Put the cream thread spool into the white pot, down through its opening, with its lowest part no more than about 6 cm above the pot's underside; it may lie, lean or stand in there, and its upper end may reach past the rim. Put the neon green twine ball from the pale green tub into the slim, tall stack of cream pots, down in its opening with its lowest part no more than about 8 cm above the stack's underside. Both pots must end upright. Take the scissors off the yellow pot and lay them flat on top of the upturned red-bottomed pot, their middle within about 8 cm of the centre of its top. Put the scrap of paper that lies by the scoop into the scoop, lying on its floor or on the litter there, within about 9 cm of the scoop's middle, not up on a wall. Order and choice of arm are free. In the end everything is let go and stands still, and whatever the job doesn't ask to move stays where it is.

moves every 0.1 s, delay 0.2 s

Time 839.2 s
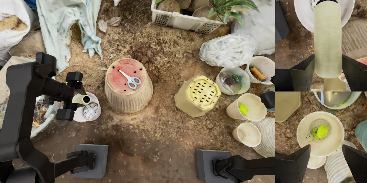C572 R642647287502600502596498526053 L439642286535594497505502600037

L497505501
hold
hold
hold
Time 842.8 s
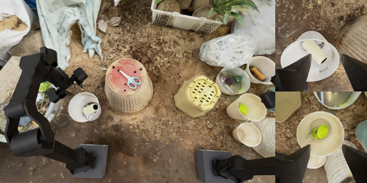C572 R642647287502600502596498526053 L423660305518598493581489557048

L475507533502544509495
L475509532500545508500
L475512531498545508500
L474514530497545508500
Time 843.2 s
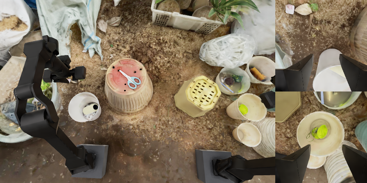C572 R642647287502600502596498526053 L413664319502600492600497499043

L473517528495544508500
L473520526494544508500
L473525522492543508500
L472529518491542508500
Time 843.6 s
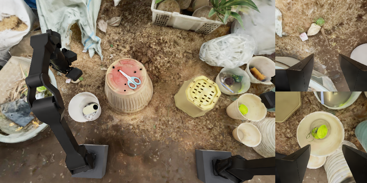C572 R642647287502600502596498526053 L403670331487599490580504440042

L471538512494523505500
L470546507498505502500
L477540501499495500500
L486530497498497500500
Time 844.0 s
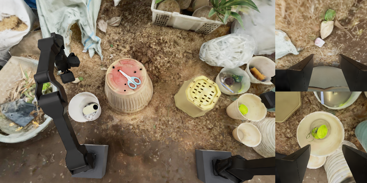C572 R642647287502600502596498526053 L392684337475596489546502411042

L494513498
L499505499
hold
hold
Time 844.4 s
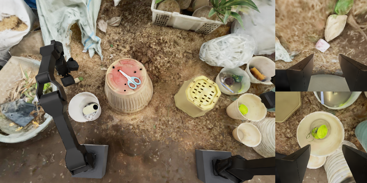C572 R642647287502600502596498526053 L387694336476596487550501413042

L498506501497508504500
L496512502494516508500
L495519502493518508500
L494523501493515507500
L495518499496508504500
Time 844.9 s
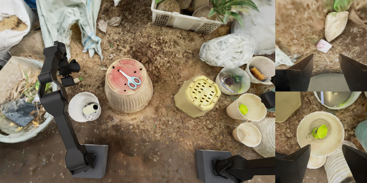C572 R642647287502600502596498526053 L386698337466593486534499406042

L496511499499503501500
L497506499
L497505499
L498506499
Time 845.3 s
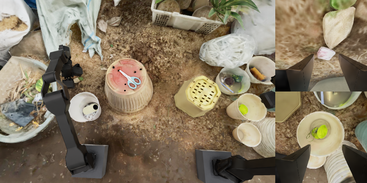C572 R642646287502600502596498526053 L384703337462592486528497404042

L498506498
L499505498
L499505499
L499505498
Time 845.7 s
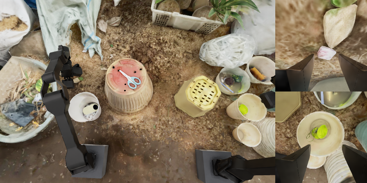C572 R642646287502600502596498526053 L384703337462592486527497404041

L499504498
L499504498
L499505498
L499505498
L499505498
L499505498
L499504498
L499504498
L499505499
L499505498
L499506498
L498508498
L498506498
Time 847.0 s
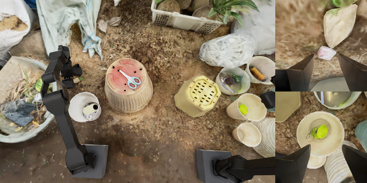C572 R642646287502600502596498526053 L384703337462592487527497404041

L498506498
L498506497
L499506498
L499506497
L498506497
L498507497
L498506498
L498506498
L498506497
L498506498
L499506498
L498506498
L498506497
L498506497
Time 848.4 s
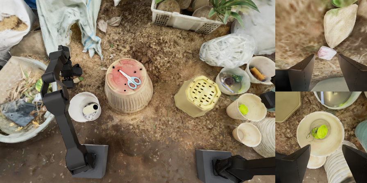C572 R642646287502600502596498526053 L384703337462592487527497404040

L498507497
L498506497
L499504498
L500503499
L500505499
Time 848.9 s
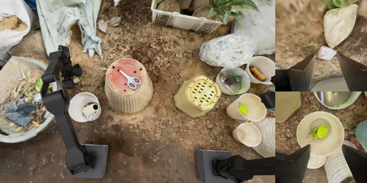C572 R642646287502600502596498526053 L384703337462592487527497404040

L499507499
L499507498499499500495
L499507498499499500495
L499506498499499500495
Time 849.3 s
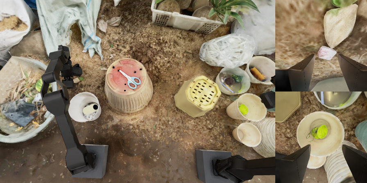C572 R642646287502600502596498526053 L384703337462592487527497404037

L500506496498500500495
L500507496499500499495
L500507496499500499495
L500506495498499499495
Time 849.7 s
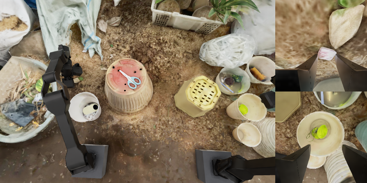C572 R642646287502600502596498526053 L384703338461591489527500404026

L500506495498499499495
L500506495498499499495
L500507494498500499495
L500505496498500499495
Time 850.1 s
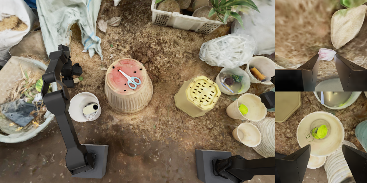C572 R642646287502600502596498526053 L384703339461591489528500404025

L501506495498500499508
L501507495
L501507494
L500506495
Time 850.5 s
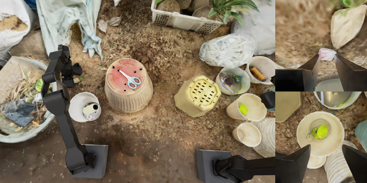C572 R642646287502600502596498526053 L384703339461591489528500404024

L500506495
L500506495
L501507495
L501507495
L501506495
L500506496
L501506495
L500506495
L500506495
L504490502498501500500
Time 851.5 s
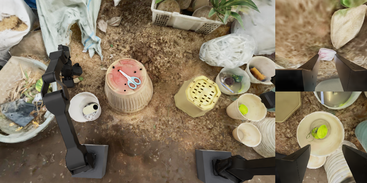C572 R642647287502600502596498526053 L384703339461591489528500404024

L508474507499502500500
L514454517506504501500
L517439526513505503500
L515432524516505504500
L511430520516504504500
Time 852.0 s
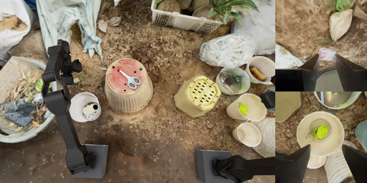C572 R642647287502600502596498526053 L388688344459591496523506403024

L495435501511499503500
L481440485507495502500
L464465463499490499500
L455486450492487497500
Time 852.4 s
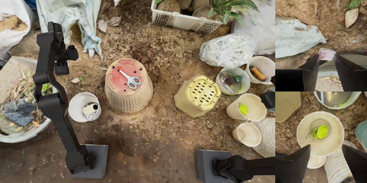C572 R642647287502600502596498526053 L387662346456589510522522405024

L452504444488486496500
L453510445488487495500
L454517448490487495500
L453522449491487495500
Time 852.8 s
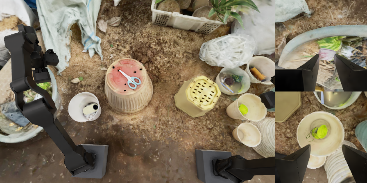C572 R642647287502600502596498526053 L371659328459591494538511408024

L456532457495488497500
L460540465499489499500
L472538479500492500500
L482531489500495500500
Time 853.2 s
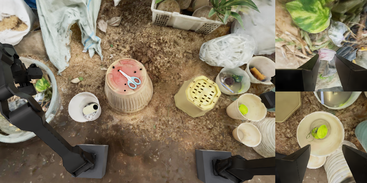C572 R642647287502600502596498526053 L351671308466591478556501417024

L493520497
L498514498
L500508500
L501505500
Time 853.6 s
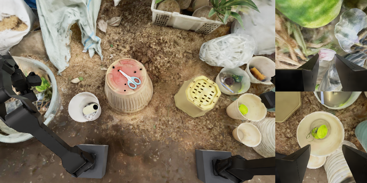C572 R642647287502600502596498526053 L346681305467591477559501420024

L501503500500500500514
L500501500500500500514
L500501500500500500508
hold
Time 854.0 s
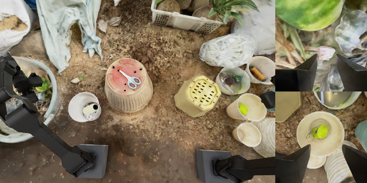C572 R642647287502600502596498526053 L346682305467591476559501419036

hold
hold
hold
hold
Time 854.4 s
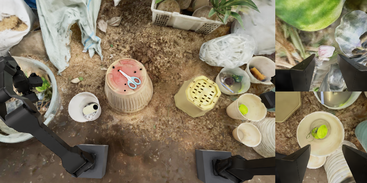C572 R642647287502600502596498526053 L346682305467591477559501419038

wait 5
L501485501
L503470502
L503454503503500502500
L503445503505500505500
L501443503508500507500
L500444502510500508500
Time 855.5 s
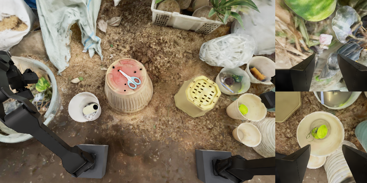C572 R642647287502600502596498526053 L347669306465591479559503419038

L499457501509500506500
L499467500507499505500
L500484500503499502500
L500494500
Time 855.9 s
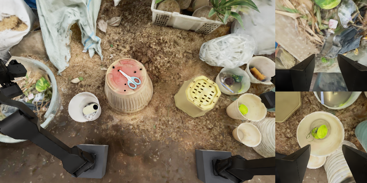C572 R642647287502600502596498526053 L347648307456589490558519421038

hold
hold
hold
hold
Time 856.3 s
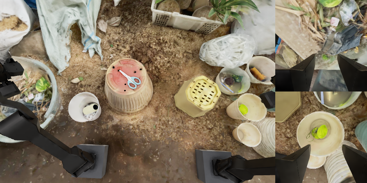C572 R642647287502600502596498526053 L347646307456589490558520421038

hold
hold
hold
hold
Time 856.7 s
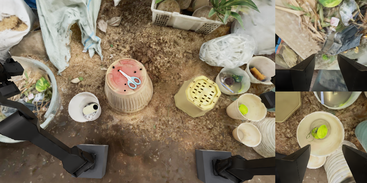C572 R642647287502600502596498526053 L347646307456589490558520421038

hold
hold
hold
hold
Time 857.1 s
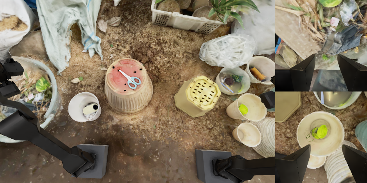C572 R642647287502600502596498526053 L347646307456589490558520421038

hold
hold
hold
hold
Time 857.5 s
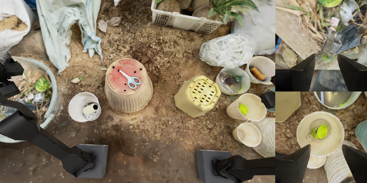C572 R642647287502600502596498526053 L347646307456589490558520421038

done
